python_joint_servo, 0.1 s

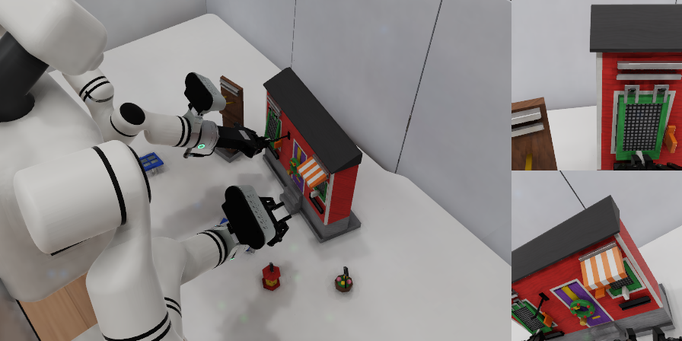R joints -4 105 -155 -105 -59 47 120, 344 -112 142, 86 21 -46, -5 -87 -50, 22. L joints -39 -107 -19 -81 28 62 73, 455 84 101, 84 -14 -53, -17 -99 -1, 6. Camera -104 -627 989, 41 54 -73, 80 -60 0
right.servo_j([-0.073, 1.828, -2.707, -1.840, -1.024, 0.817, 2.089])
right.gripper.move(0.022)
left.servo_j([-0.684, -1.869, -0.327, -1.421, 0.496, 1.082, 1.279])
left.gripper.move(0.006)

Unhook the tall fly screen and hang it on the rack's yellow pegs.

left.servo_j([-0.748, -1.752, -0.371, -1.568, 0.246, 1.063, 1.414])
left.gripper.move(0.002)
